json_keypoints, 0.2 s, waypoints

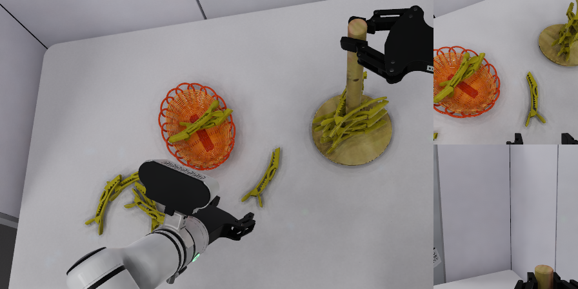R 467 -46 322, 39 91 -9, 92 -40 0, 22. L 312 149 81, 43 -22 -88, -46 -89 -1, 57. Camera 144 -12 863, 33 22 -92, 2 -97 -22
{"right": {"points": [419.2, -156.1, 332.0, 447.5, -38.2, 321.7, 485.6, -54.6, 321.8]}, "left": {"points": [261.0, 175.2, 186.2, 294.6, 115.2, 80.6, 330.0, 183.5, 81.1]}}

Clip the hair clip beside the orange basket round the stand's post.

{"right": {"points": [419.0, -156.0, 332.1, 457.4, -42.3, 321.7, 475.7, -50.3, 321.8]}, "left": {"points": [266.9, 168.4, 176.6, 302.1, 113.6, 69.8, 332.5, 177.5, 70.5]}}
